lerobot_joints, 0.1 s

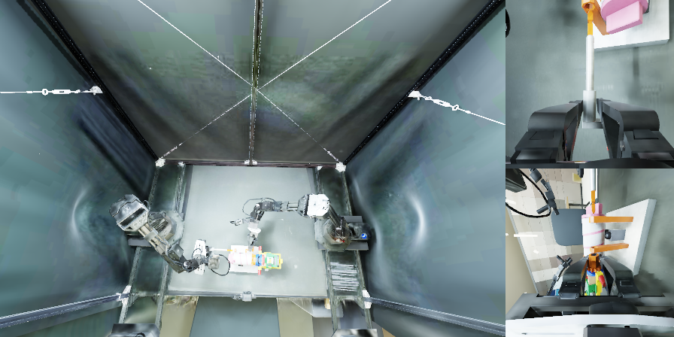R joints -14 32 12 78 75 -45, -95 -6 109, -91 25 -32, 32 -4 -95, 18. L joints -44 -5 40 38 59 -60, -109 197 109, 36 -38 -85, -92 2 -40, 14. Camera -196 16 1252, 43 -2 -90, 1 -100 3
{"right_j1.pos": -13.9, "right_j2.pos": 31.6, "right_j3.pos": 11.7, "right_j4.pos": 78.1, "right_j5.pos": 74.9, "right_j6.pos": -44.9, "right_grip.pos": 28, "left_j1.pos": -44.3, "left_j2.pos": -4.9, "left_j3.pos": 40.2, "left_j4.pos": 37.6, "left_j5.pos": 59.1, "left_j6.pos": -60.4, "left_grip.pos": 23}

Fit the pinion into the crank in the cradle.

{"right_j1.pos": -13.7, "right_j2.pos": 31.8, "right_j3.pos": 11.8, "right_j4.pos": 78.3, "right_j5.pos": 74.7, "right_j6.pos": -45.1, "right_grip.pos": 0, "left_j1.pos": -43.2, "left_j2.pos": -4.4, "left_j3.pos": 39.6, "left_j4.pos": 37.7, "left_j5.pos": 58.9, "left_j6.pos": -59.4, "left_grip.pos": 0}
